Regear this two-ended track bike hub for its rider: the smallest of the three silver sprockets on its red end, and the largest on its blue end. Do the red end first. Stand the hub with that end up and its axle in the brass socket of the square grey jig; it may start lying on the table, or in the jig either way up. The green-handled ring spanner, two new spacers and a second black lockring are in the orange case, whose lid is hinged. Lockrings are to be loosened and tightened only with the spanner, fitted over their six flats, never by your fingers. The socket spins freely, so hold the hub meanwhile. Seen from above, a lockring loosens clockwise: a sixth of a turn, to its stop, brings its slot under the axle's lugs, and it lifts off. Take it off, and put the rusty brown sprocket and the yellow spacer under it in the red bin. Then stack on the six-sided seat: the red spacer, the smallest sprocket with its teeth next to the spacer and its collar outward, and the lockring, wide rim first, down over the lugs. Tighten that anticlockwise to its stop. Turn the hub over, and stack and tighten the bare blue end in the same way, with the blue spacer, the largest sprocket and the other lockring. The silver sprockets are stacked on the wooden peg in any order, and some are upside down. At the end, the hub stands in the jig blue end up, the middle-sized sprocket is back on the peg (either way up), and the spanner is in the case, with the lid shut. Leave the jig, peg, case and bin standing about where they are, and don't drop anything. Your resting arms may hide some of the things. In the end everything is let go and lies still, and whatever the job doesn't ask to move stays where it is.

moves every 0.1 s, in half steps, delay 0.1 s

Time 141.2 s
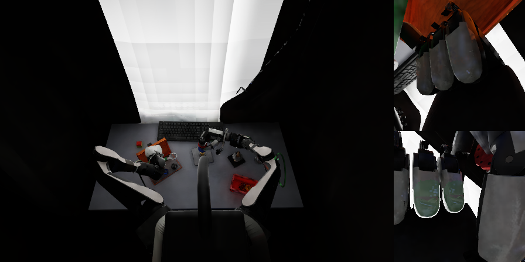C556 R507759395426479436565499424021 L445774378541590515462502592017

L533460545505536493490
L533458545506536492490
L530458545506536495490
L531458542506536495490
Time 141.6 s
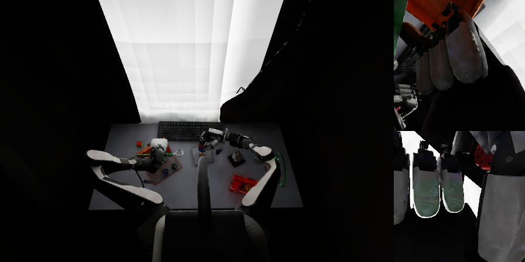C556 R507759395426479436565499424021 L453767386548588505487501599017

L532458541506536495490
L532456538505536496490
L532456538506536495490
L535454538506536492490
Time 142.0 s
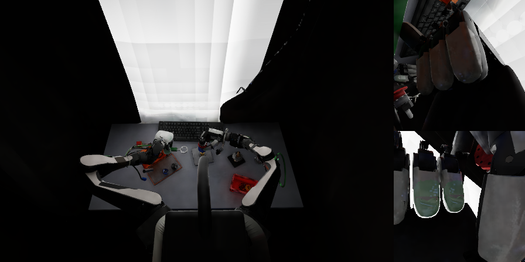C556 R507759395426479436565499424021 L460760393551586495513499599017

L531456537506536495490
L533456535506536495490
L534456534505536496490
L537456531505536496490
